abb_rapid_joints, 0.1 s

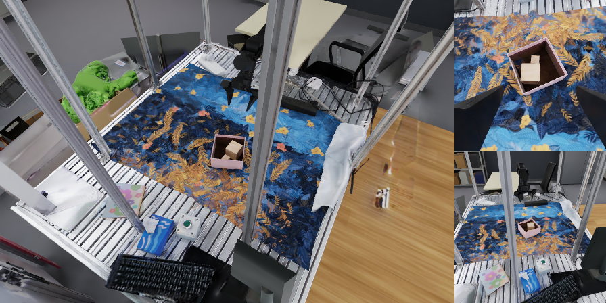R joints 2 110 106 -50 -3 4, 498 23 241, 59 7 -81, 1 -100 -8, 86. Camera 1243 407 1030, -51 -31 -80, -51 86 0
MoveAbsJ [1.6,109.9,105.9,-50.1,-2.9,3.6], vmax, fine, tool0;
g_MoveTo 85.7;

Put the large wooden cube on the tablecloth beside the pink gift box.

MoveAbsJ [2.1,123.3,117.7,-53.2,-4.5,4.9], vmax, fine, tool0;
g_MoveTo 86.0;
